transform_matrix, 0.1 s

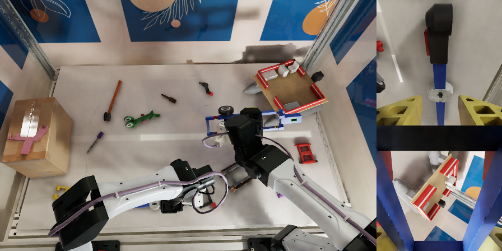R 347 -218 211, 81 -30 -50, 55 12 83, 64. L 146 51 58, 2 24 -97, -100 -5 -3, 31. Camera -37 -10 905, 48 -1 -88, -2 -100 0
right matrix: 0.189 0.551 0.813 0.347 0.946 0.120 -0.301 -0.218 -0.264 0.826 -0.499 0.211; gripper: 0.064
left matrix: 0.058 -0.998 0.020 0.146 -0.968 -0.051 0.244 0.051 -0.242 -0.033 -0.970 0.058; gripper: 0.031

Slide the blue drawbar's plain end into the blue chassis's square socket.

right matrix: 0.189 0.551 0.813 0.347 0.946 0.120 -0.301 -0.218 -0.264 0.826 -0.498 0.211; gripper: 0.023
left matrix: 0.063 -0.998 0.019 0.148 -0.969 -0.057 0.242 0.053 -0.240 -0.033 -0.970 0.052
